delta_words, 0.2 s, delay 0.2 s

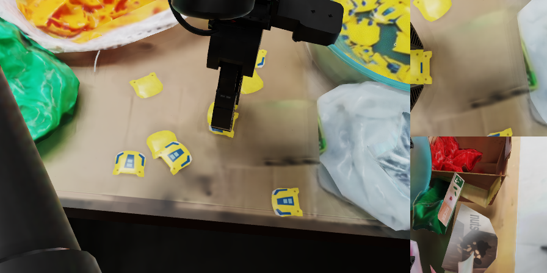R 518 415 516, -30 24 93, 95 -1 31, 108. L 72 671 479, 0 100 -1, -22 0 -97, 39. Camera 702, 5 84 54, 100 -6 0

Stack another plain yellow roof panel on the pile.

L right 3 down 10 near 1 close 11
